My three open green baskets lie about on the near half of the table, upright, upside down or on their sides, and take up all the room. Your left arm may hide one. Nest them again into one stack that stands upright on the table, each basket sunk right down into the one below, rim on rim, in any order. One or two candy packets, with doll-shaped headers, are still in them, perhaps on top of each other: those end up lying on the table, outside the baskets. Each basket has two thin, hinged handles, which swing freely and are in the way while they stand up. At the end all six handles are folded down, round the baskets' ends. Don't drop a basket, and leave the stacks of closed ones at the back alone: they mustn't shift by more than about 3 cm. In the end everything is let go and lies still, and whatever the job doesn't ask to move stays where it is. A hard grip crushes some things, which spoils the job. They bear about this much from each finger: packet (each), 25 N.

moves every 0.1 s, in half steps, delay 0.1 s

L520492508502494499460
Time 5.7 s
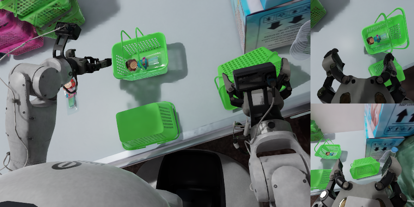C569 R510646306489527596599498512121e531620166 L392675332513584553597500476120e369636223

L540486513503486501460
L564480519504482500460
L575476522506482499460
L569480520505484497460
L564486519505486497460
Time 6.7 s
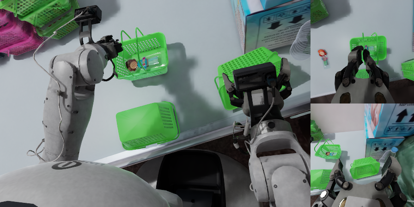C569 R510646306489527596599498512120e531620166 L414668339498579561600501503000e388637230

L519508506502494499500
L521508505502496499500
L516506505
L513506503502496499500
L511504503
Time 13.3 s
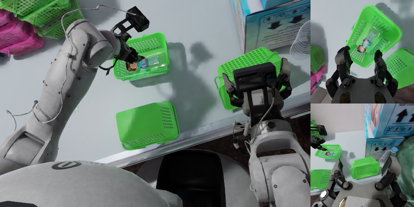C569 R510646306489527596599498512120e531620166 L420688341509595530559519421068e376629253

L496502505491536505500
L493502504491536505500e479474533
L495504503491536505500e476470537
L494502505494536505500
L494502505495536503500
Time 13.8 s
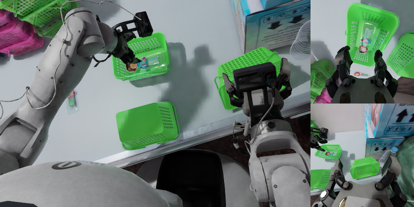C569 R510646306489527596599498512120e531620166 L421689341514597518529513405068e372623261

L497504504494536501500
L496502505496520502500e485472528
L496500505e485480519
L491498505
hold
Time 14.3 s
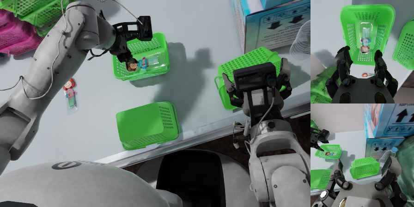C569 R510646306489527596599498512120e531620166 L420690341516598512510510401068e369618266

hold
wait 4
L500526500
L501552502
L503570496
L504574495e518490518
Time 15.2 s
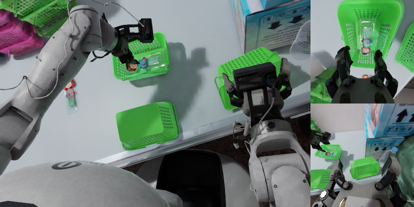C569 R510646306489527596599498512120e531620166 L420696342516598513510511401068e371618267

L502550495e509484518
L496542497
L498544501
L503546496
L504526498
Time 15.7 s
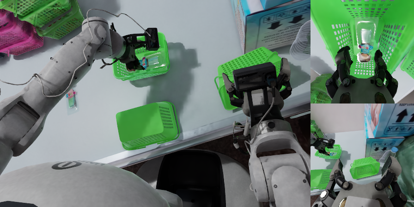C569 R510646306489527596599498512120e531620166 L420709342516598512510511401068e374617269

L504520498
L504520500e514490513
L504522498e516488514
L498518501
L502514499
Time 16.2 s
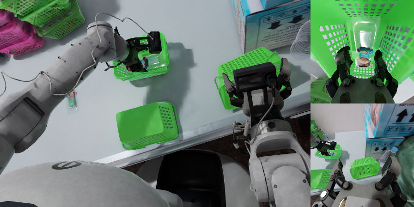C569 R510646306489527596599498512120e531620166 L420715342516598512510511401068e377616271

L505508497
L504506500
L504508500
L504510498
L505512497
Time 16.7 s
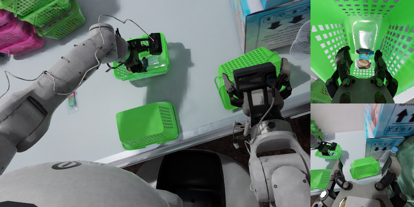C569 R510646306489527596599498512120e531620166 L420717342515598512510511401068e379615272

L504508500
L504502500498500501494
L504500500500500500494
L506500499499500498487
L505500497499502498487
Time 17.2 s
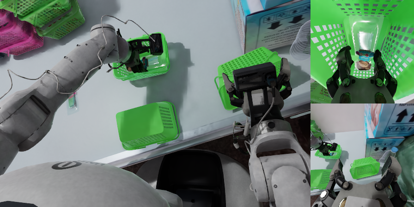C569 R510646306489527596599498512120e531620166 L420719342515598512510511401062e381615272

L503502496500500500487
L504500498500500500487
L502500499500500500487e498494505
L500500500500500500487
L495500503501502502487
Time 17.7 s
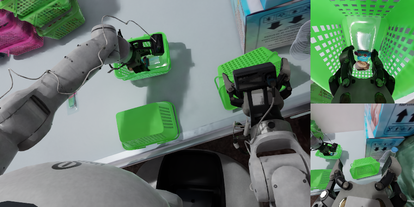C569 R510646306489527596599498512120e531620166 L421719341516598512510510401047e381615272

L498500501500500500494
L500500500499498498494
L500500500500500500494
L498500501500500500504
hold
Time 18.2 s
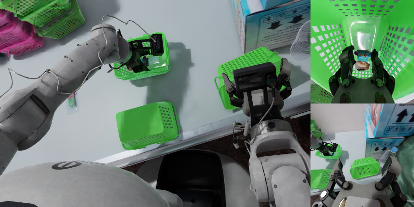C569 R510646306489527596599498512120e531620166 L421719341516598512510510401047e381614272

hold
hold
L500484500
L500468500
L503442501
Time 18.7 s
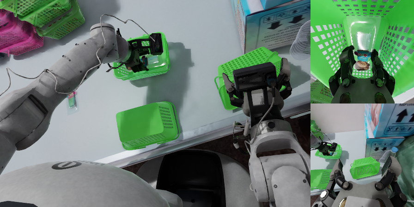C569 R510646306489527596599498512120e531620166 L420717342515598512510510401047e379614272

L506428499
L507414501
L507410501
L505420502
L505432502e469476509
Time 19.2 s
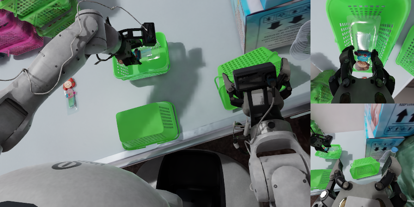C569 R510646306489527596599498512120e531620166 L420698341515598511511509401047e368613271

L505460502e480480510
L500486504
hold
hold
hold
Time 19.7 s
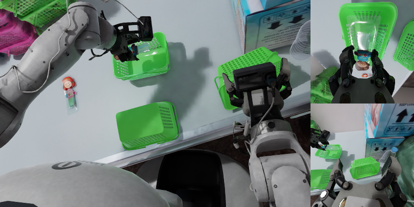C569 R510646306489527596599498512120e531620166 L420691342516598512510510401047e363610272

L485490485500494500500
L469478471500486500500
L454482459500480500500
L452490451500478500500
L450494447500478500500
L451498449499478498500
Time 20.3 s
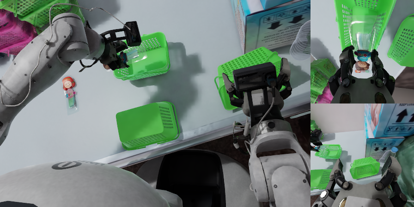C569 R510646306489527596599498512120e531620166 L411688333513598514526510404047e352611265

L448500448499476498500
L446502447500476500500
L468502465500488500500
L468504465498488501500
L459504456500480500500e458482467
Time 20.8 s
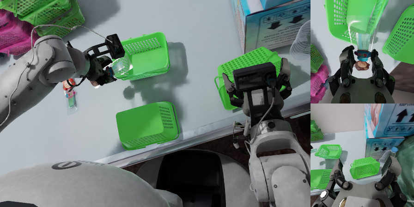C569 R510646306489527596599498512120e531620166 L399688323511598516543510410047e340610254

L444510448500476500500e450476456
L466508466498486501500
L470510464497486499500
L460512458499480498500
L443520446500476500500
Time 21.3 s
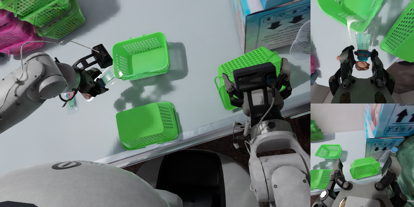C569 R510646306489527596599498512120e531620166 L389690313508598518558510419047e332606247

L468512465500486500500
L471516466498488501500
L463524463500480500500
L450534452498476501500
L472520467497488499500
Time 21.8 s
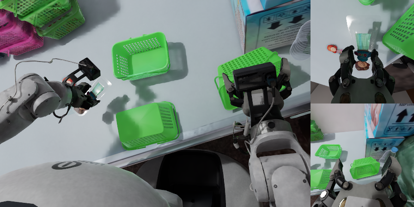C569 R510646306489527596599498512120e531620166 L378695304504598520571511430047e326603238

L477532473498490501500
L474546475502484499500
L473552469498484501500
L484552477498492501500
L495550491499496498500
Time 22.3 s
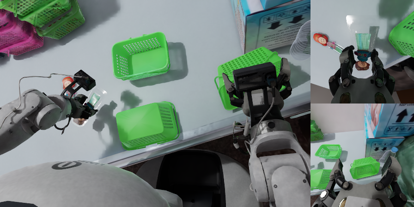C569 R510646306489527596599498512120e531620166 L371704297502598520579511439047e325603234

L501546493
L502528495
L503522496
L504524498
L503524496
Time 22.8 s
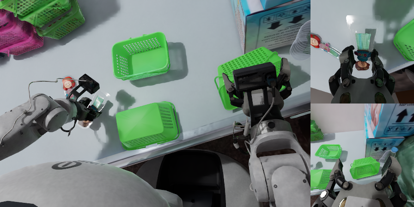C569 R510646306489527596599498512120e531620166 L371713297502598520580510440047e327606233

L503520496
L501516497
L504510498
L504508498
L504510498
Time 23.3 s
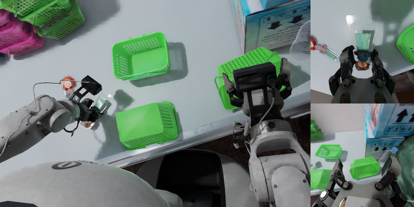C569 R510646306489527596599498512120e531620166 L371716297502598520580510441047e329608234

L504512498
L504512498
L504510498
L504506498500498500519
L504502498500498500519
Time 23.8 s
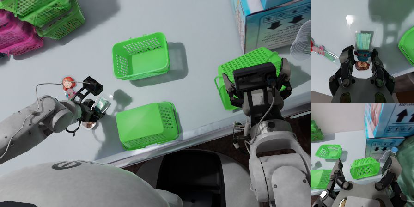C569 R510646306489527596599498512120e531620166 L371718297502598520580510441049e330609234

L504500498500500500514
L503500496
L503502496
L504502498
L502500499
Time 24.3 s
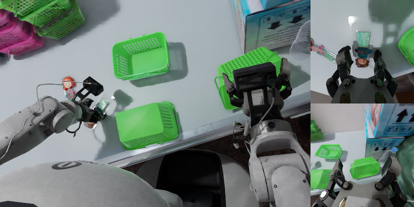C569 R510646306489527596599498512120e531620166 L371719297502598520580510441065e330610234

hold
hold
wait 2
R500514496496506513460 L500476500
R501526493491514530460 L500450500
R503532492490516532460 L496432505
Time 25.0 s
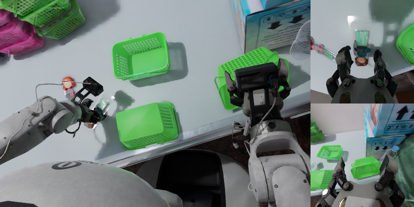C569 R510647306490528595599505509099e530620166 L371716296502598519580510441065e328608233

R501528493491514527460 L493426504
R501524493491512522468 L491428505
R499522494493512522482 L487428505
R499524494494512523495 L482428505
R499526494494514523500 L477426507
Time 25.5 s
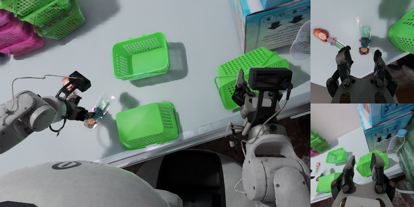C569 R510654304494533594596528496047e522621164 L369699295502598519580510441065e322598232

R501516497496508513500 L486454507
R501514497497508515500 L485452506
R501518497495512521500 L482440500
R503524496494514523500 L471430506
R502528495494516528500 L473430505
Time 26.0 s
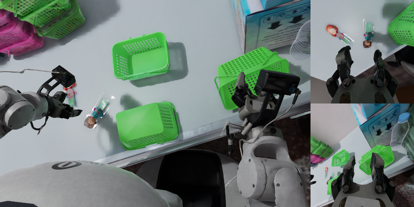C569 R510659303497536593589543486046e516622163 L364684295502598519580509441065e317586230

R503532494494520532500 L471430506
R503534494492522533500 L482458505
R504536495492522533500 L492484506
R503534496495524534500 L501498502
R504536495495524534500
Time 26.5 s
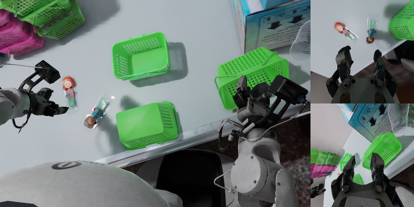C569 R510667301502541591569566469046e505624164 L360674296502598519580510441065e315576229

R504536498494524532500
R506536499496524531500
R503520501498514519500
R503518501498512517500
R505520504499516521500
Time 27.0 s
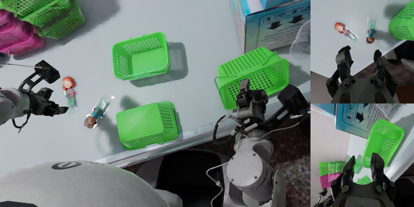C569 R511675300506545589544579457046e495624166 L360674296502598520580510441065e315576229

R504524503498516519500
R503514501498510510500e503504505
R503508505498508510500e511506503
R497508508499506512500
R497510508499508512500
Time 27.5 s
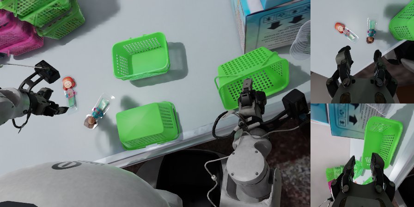C569 R511678301510547588529583452046e493626168 L360674296502598520580510441065e315576229

R501510506498508510500
R503510505498510510500e505506506
R503510505501510511500e510506506
R497506504501502506500
R497502504
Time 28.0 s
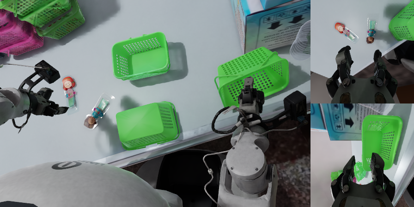C569 R512681302512549587518585450046e492627170 L360674296502598520580510441065e315576229

hold
hold
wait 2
R501512515
R502520530
R503520537
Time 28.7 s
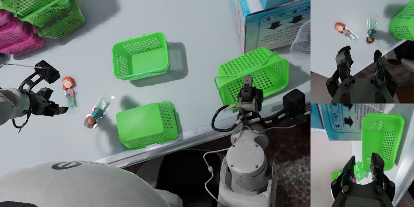C569 R511682304511549587518585450046e493628172 L360674296502598520580510441065e315576229

R504516534
R505514527500502500500
R504508516e515512512
R504506512e517510511
R500506513
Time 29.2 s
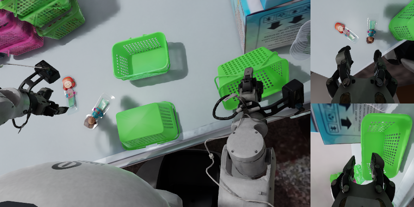C569 R512686311512549587517585450046e495633178 L360674296502598520580510441065e315576229

R499508516
R500506513
R502506512
R503506514
R501506511
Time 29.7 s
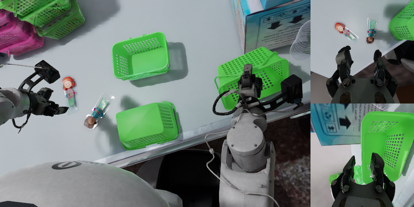C569 R512687314511549587517585450046e496635181 L360674296502598520580510441065e315576229

R503502505500500500460
R503500501500500500460
R503500501500500500466
R502500499500500500485
R502500499500500500492
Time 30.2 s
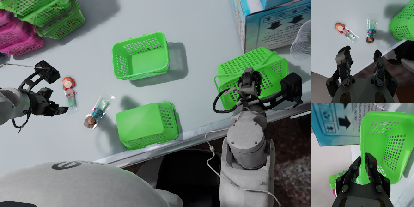C569 R512688315511549587517585450008e496635182 L360674296502598520580510441065e315576229

R502500499500500500492
R502500499500500500492
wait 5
R502480483
R504460464
R504450460497494499492
R499454460495488498492
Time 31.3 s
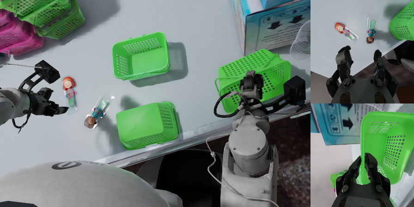C569 R513683311510549586518585450008e497633178 L360674296502598520580510441065e315576229

R492456468493476495492
R482460473489466492492
R471460483488462490492
R461460491490462489492
R454464499490462489492
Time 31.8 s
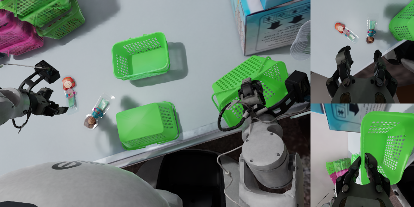C569 R508674303491558581535578448008e510630172 L360674296502598520580510441065e315576229

R446466505491462491492
R444466509494462489492
R443468512495462487492
R439472513494462488492
R438472514495462487492
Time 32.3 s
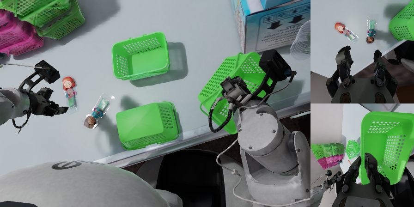C569 R494668303471567568558569456008e527632181 L360674296502598520580510441065e315576229

R437474517497460486492
R436478515497460486492e535514590
R440482515497462486492e523512592
R439482516497464486492
R441484517499462485492
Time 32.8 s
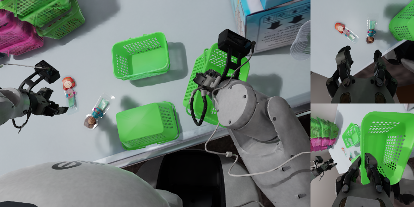C569 R478664305459575552577559476008e538634202 L360674296502598520580510441065e315576229

R440484515501462484492
R440488515502462483492e496498592
R439488513502462486492e485498589
R439488513503462487492
R442488514503462485492
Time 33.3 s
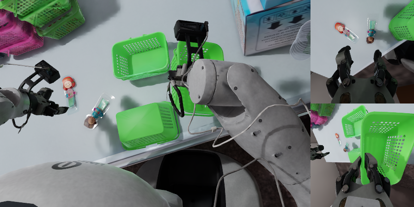C569 R463662307454581536588548504008e540633225 L360674296502598520580510441065e315576229

R443492512505462484492
R443492512506462486492
R445494511506462486492e490466584
R447494511508462485492e490458586
R453496513511462486492
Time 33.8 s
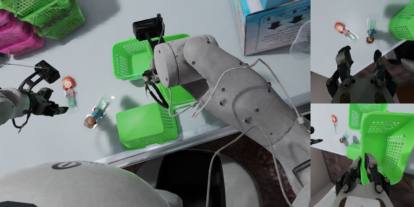C569 R449661309454586523586536535008e536628245 L360674296502598520580510441065e315576229

R451496510509462486492
R451498510509462486492e475460565
R454498510511462487492e478454566
R460500514513462486492
R459502512512462489492
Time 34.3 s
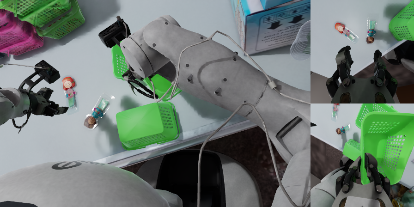C569 R437660310458589515572523565008e530619261 L360674296502598520580510441065e315576229

R462504513511462490492
R464506514512462489492e475454547
R465508516513464491492e479448547
R470508520516464492492
R473510521516462492492
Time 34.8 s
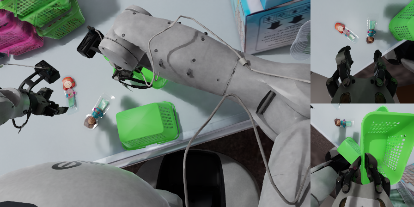C569 R427662313461591511547510588008e523611271 L360674296502598520580510441065e315576229

R473512521514462493492
R477516525515464494492
R480518526516464496492e479470520
R487522527516466496492e482472518
R492522529514470497492
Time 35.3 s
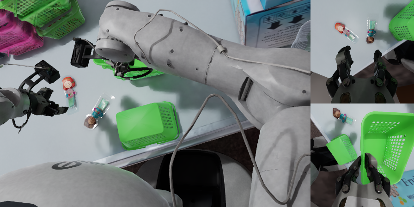C569 R421666318461591510515496599008e517606275 L360674296502598520580510441065e315576229

R496518522510478497492
R500514518506484499492
R501512515506486499492
R505514513506488499492
R503512510504490500492
